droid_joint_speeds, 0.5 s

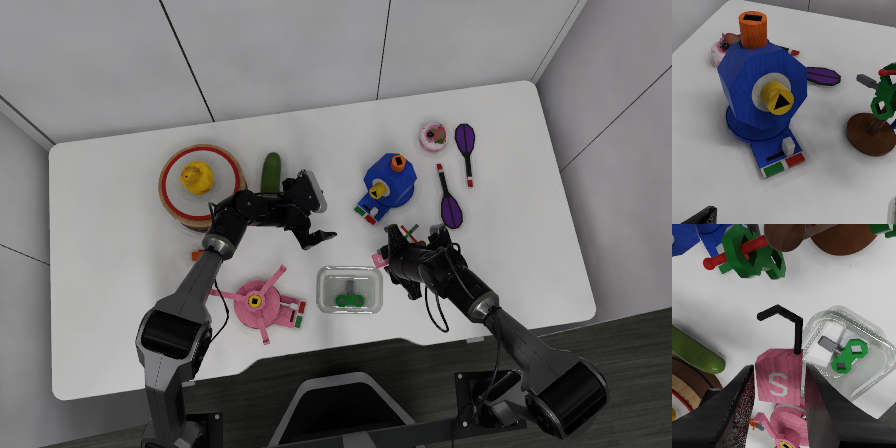R joints 31 84 -54 8 39 97, 285 -129 165, 33 29 -90, -89 -23 -40, 27. L joints -25 119 -92 -50 49 84, 399 -15 142, 10 -69 -71, -99 -17 3, 88. Camera 65 2 1257, 27 -3 -96, -13 -99 0

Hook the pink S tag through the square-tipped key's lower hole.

[0.03, 0.33, -0.14, -0.31, 0.08, 0.14, 0.93, 0.00, 0.00, 0.00, -0.01, 0.00, 0.02, 0.10]
